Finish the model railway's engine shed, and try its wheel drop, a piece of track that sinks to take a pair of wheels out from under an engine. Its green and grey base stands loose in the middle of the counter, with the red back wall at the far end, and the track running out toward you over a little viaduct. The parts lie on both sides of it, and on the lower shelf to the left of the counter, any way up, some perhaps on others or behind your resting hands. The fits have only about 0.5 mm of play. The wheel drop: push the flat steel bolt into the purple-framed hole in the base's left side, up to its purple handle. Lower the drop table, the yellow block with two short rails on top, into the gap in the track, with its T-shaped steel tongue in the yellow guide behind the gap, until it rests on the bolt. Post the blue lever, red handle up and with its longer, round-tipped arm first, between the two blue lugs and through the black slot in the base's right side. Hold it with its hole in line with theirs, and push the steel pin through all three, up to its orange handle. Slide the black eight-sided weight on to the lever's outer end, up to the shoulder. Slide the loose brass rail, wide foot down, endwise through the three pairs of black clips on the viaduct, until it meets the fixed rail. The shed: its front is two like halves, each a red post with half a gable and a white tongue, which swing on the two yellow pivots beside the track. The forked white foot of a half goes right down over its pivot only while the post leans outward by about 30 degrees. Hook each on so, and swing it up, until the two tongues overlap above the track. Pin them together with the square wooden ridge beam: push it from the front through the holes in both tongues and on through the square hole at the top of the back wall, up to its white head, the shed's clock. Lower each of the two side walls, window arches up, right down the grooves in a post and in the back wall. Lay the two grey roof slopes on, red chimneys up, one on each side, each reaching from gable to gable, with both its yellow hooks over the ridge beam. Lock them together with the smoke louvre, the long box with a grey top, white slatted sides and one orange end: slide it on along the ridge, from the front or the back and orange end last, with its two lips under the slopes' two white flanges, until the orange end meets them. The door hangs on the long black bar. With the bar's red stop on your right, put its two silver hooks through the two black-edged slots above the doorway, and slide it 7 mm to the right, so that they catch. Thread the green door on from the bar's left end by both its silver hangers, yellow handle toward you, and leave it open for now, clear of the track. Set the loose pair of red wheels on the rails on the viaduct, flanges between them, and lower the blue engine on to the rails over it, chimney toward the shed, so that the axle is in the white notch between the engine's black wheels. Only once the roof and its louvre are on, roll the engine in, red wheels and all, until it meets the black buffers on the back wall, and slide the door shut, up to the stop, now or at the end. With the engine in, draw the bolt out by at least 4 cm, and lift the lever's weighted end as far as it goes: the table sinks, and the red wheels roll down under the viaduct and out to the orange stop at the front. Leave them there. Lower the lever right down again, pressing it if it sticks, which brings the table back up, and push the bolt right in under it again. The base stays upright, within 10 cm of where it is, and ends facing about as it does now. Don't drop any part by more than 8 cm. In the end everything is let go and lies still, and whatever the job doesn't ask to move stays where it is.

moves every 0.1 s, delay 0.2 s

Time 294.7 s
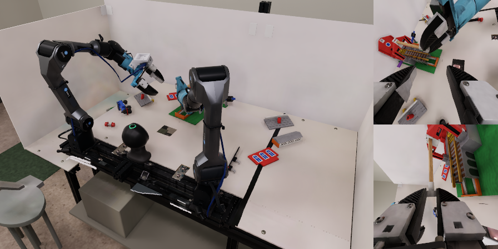C535 R492639514478527594530593480022 L470633511575566496472525407069

R506498503501502500490
R507498503
R507499503502501500490
R508498502
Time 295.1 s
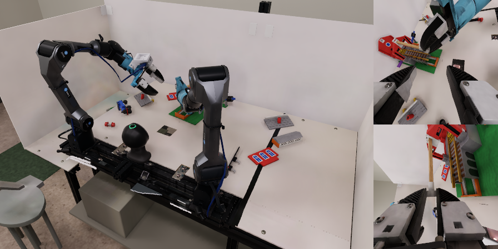C535 R491639514479527594531593480022 L470633511575566496472525407069

R508497502501500500490
R508496502
R508496502
R508495502501501501490
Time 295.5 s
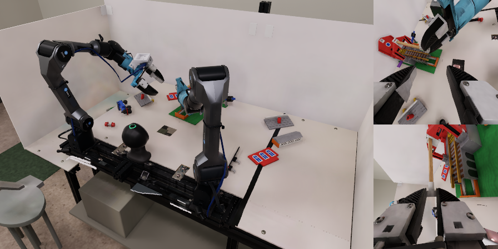C535 R492640514477526594532593482022 L470633511575566496472525407069

R508495502
R509495502501501501490
R509495502501500501490
R509494502
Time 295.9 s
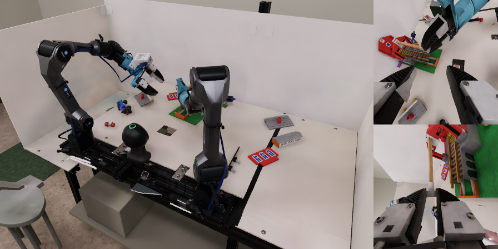C535 R492640514476526593533593482022 L470633511575566496472525407069

R509494502
R508494503
R508493503
R508494503
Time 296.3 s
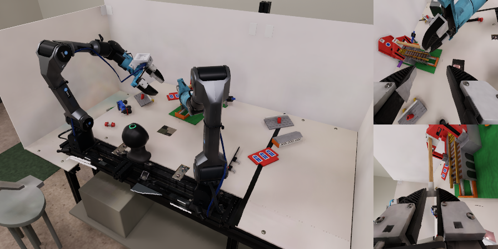C535 R493641513474526593533593483022 L470633511575566496472525407069

R507494503
R508493503
R508494503
R507494504
R507493503
R508493503
R508494503
R507494503
R508493504
R507494503
R508494503500502502490
R508493503
R509493503500501502490
R509494502
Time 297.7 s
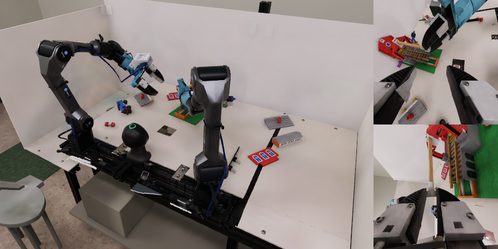C535 R493640513474526593533593484022 L470633511575566496472525407069

R510493503
R509493503500501501490
R510493503
R510492503
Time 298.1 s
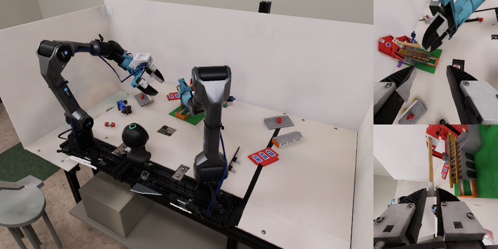C535 R493640513472526592533593484022 L470633511575566496472525407069

R509492504499502501490
R509492504499503501490
R508492505499503501490
R506492505499503501490
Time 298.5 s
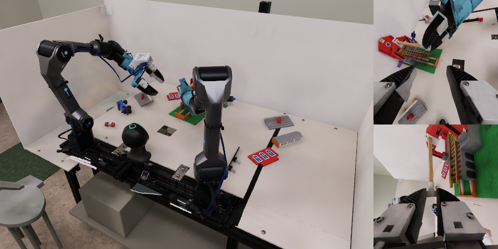C535 R494640513470526592532593484022 L470633511575566496472525407069

R506492506499504501490
R506492506499504501490
R505492507499504501490
R505492507499504501490
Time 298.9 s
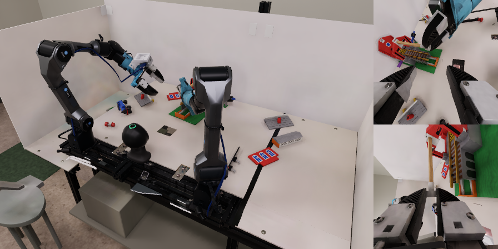C535 R494640513470527591532593483022 L470633511575566496472525407069

R505492507499505501490
R506492507499505501490
R506492507499505501490
R506492506500505501490
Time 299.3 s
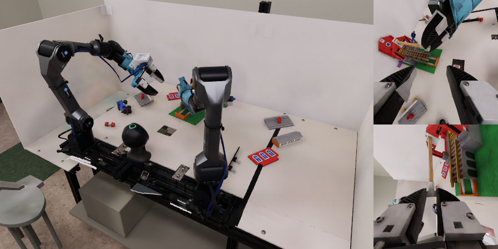C535 R493639513471528592531593482022 L470633511575566496472525407069

R506493506500505501490
R506493506499504500490
R506493507499504500490
R507493507499504500490
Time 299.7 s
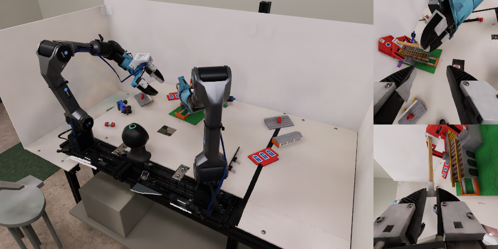C535 R492639514472528592530594481022 L470633511575566496472525407069

R507493507499505501490
R507493507500505501490
R507493507500505501490
R507493507499505501490
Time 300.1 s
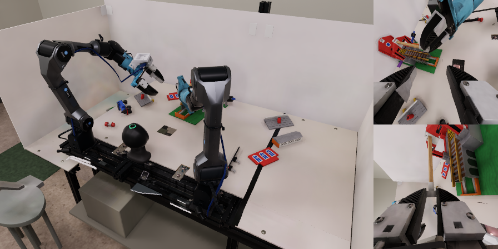C535 R492639514473529592529593479022 L470633511575566496472525407069

R507493507499504500490
R507494507499504500490
R508493507500504501490
R508493507500505501490
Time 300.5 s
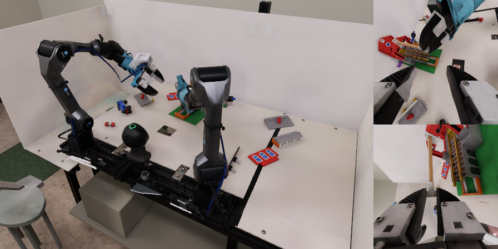C535 R491639514475529592529593478022 L470633511575566496472525407069

R508492507500505501490
R508492507499504501490
R508491507499504501490
R509491507499504502490
